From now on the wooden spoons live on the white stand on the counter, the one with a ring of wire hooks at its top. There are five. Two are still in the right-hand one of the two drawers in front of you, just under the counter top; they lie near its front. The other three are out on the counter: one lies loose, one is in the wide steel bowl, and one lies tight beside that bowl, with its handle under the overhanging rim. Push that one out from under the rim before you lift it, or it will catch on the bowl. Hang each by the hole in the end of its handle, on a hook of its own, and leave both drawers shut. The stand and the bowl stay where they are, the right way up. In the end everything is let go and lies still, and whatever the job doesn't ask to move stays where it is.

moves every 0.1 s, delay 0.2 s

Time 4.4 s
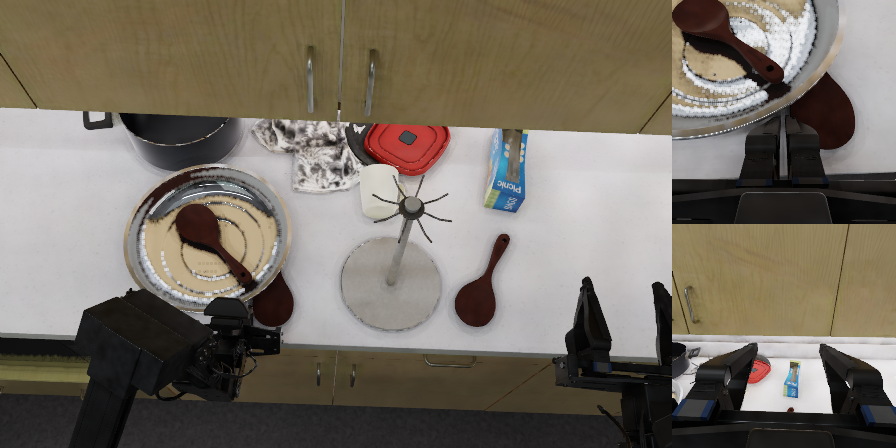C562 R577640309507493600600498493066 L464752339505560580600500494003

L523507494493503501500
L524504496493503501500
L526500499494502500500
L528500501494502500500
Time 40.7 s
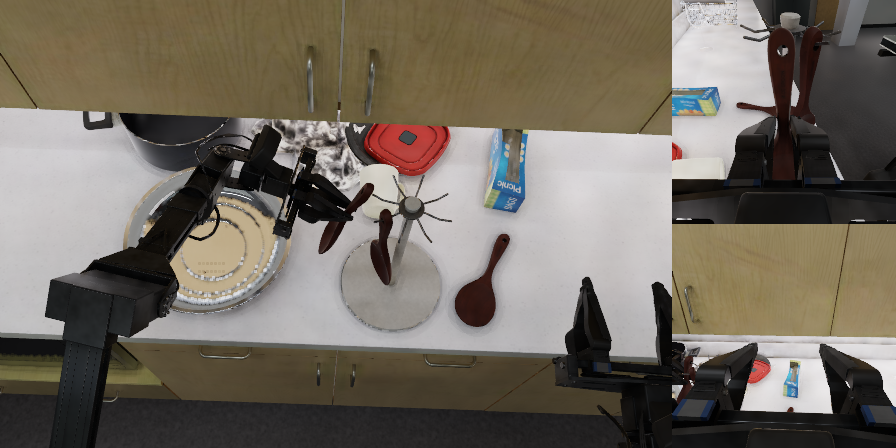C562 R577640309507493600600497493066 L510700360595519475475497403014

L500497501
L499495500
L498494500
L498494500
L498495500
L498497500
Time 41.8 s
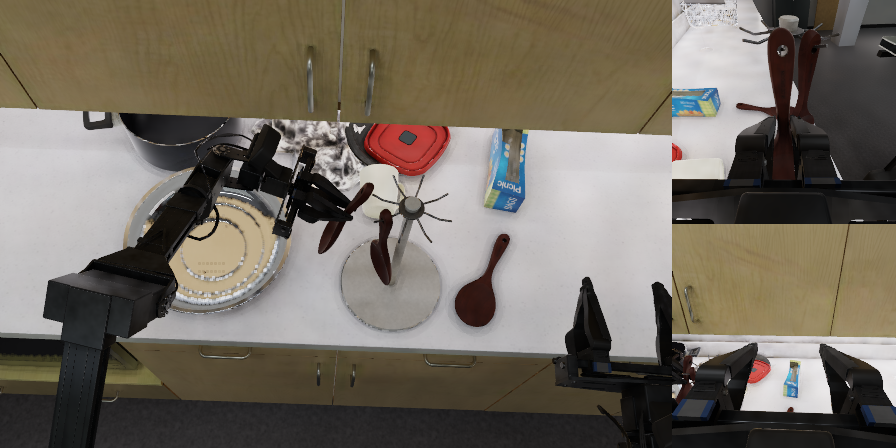C562 R577640309507493600600497493066 L510699359595519475475497403014

hold
L502500500
L505502499
L508503497
L508504497
L508503497
L507503497
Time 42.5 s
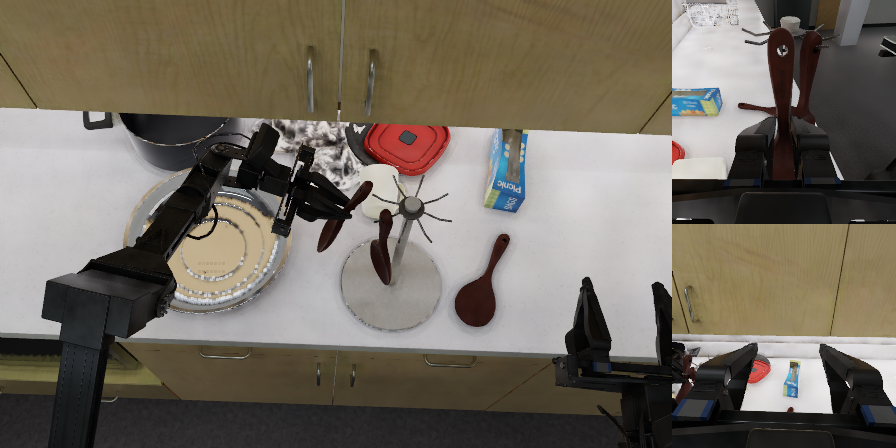C562 R577640309507493600600497493066 L510699360595520476476498403014

L506503496
L505502497
L504502498
L504502497
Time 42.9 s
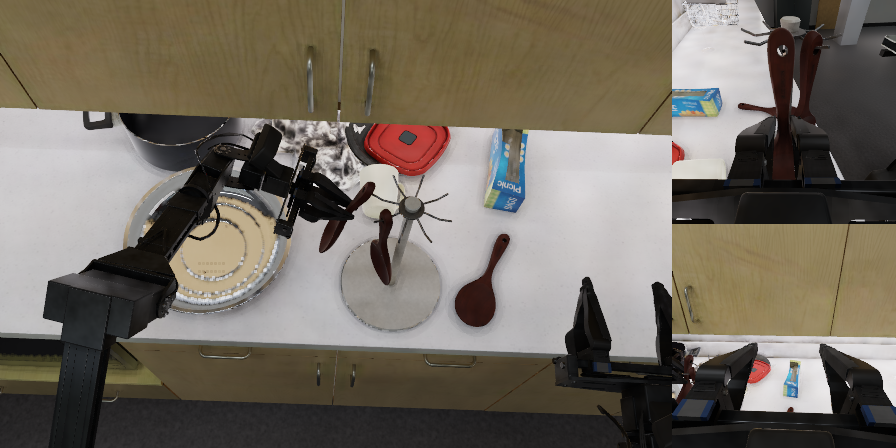C562 R577640309507493600600497493066 L510699360595520476476498403014

L504501498
L503502498
L502502499
hold
hold
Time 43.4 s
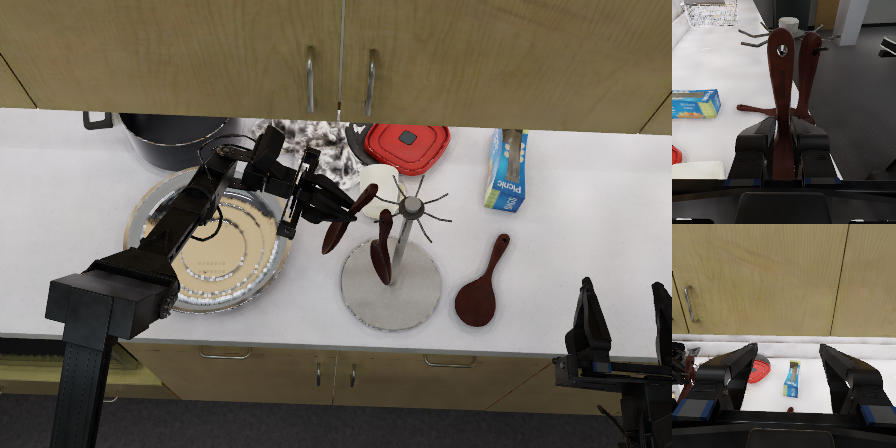C562 R577640309507493600600497493066 L512699359595520476475498403014

hold
L503504499
L506506498500500498490
L510507496499500495490
L511508496497500493490
L513508494496500492490
L514508494496501492490
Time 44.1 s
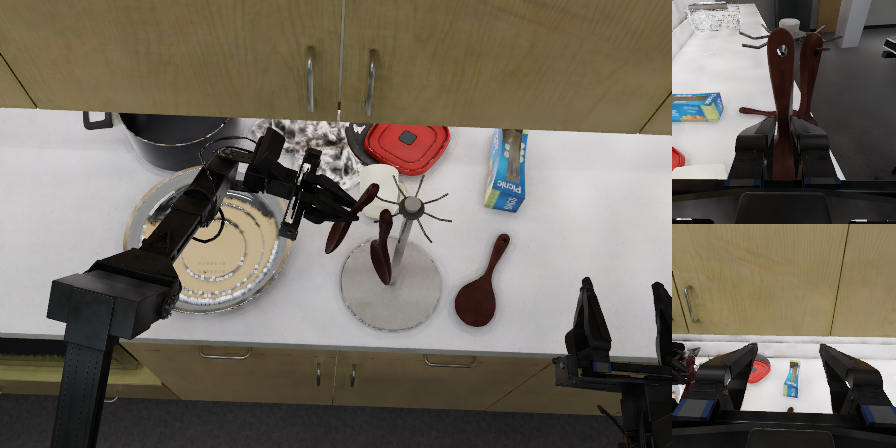C562 R577640309507493600600497493066 L513699359596517477476500403014

L511507495497501493490
L511507495497501493490
L510507496498501493490
L508506498498500494490
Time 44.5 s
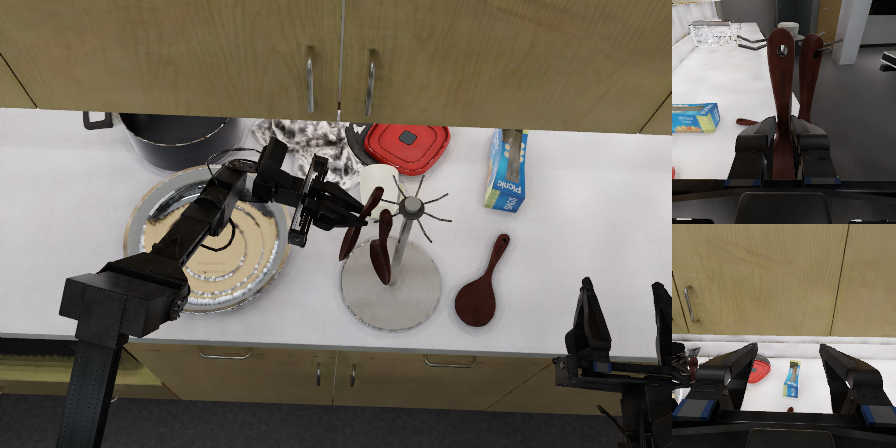C562 R577640309507493600600497493066 L516700358597507476476499403014

L506505499499501496490
L503505499
L501504500
L500504500
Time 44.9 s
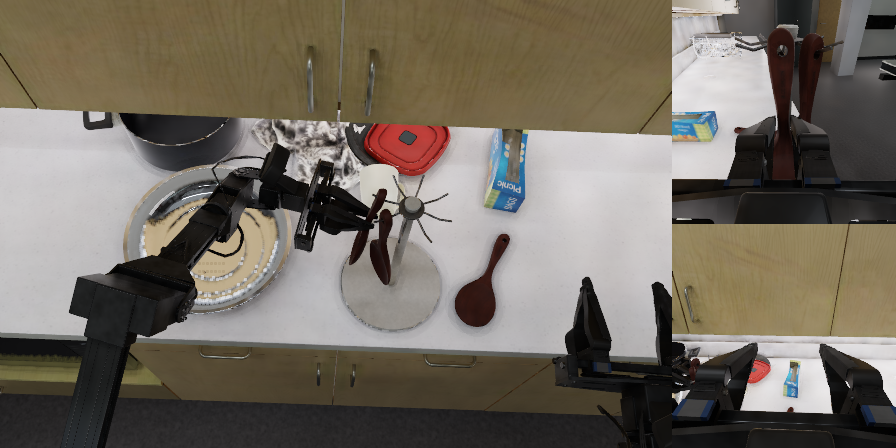C562 R577640309507493600600497493066 L518701357597501476476499403014

L500504500
L500504500
L500503499
hold
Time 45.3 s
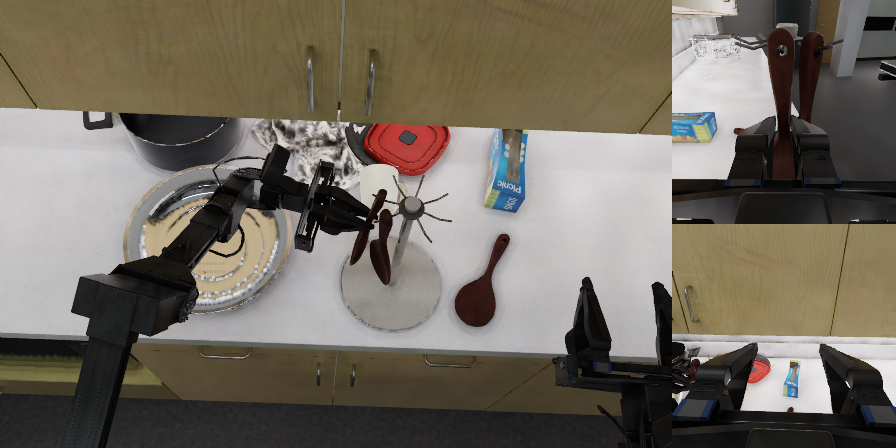C562 R577640309507493600600497493066 L519701357597501475475499403014

hold
hold
L500501499500500500514
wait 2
L500501500499500500493
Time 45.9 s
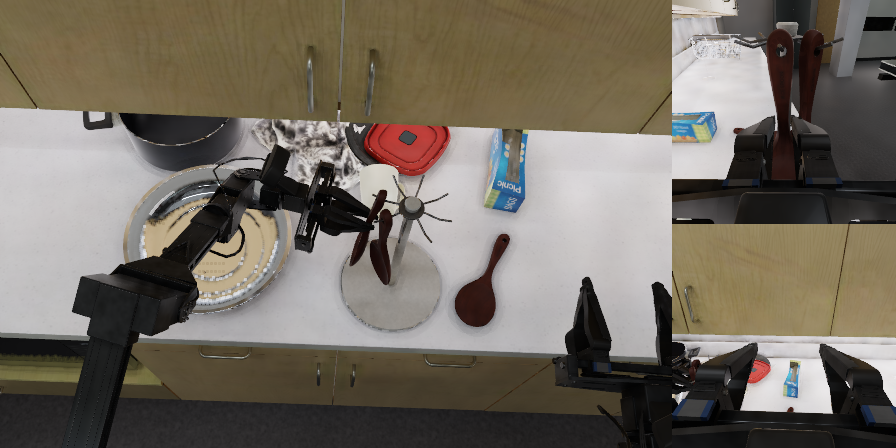C562 R577640309507493600600497493066 L519701357597500475475499403020

L499500500499499500504
L500501500499500500506
L500500500500500500506
hold
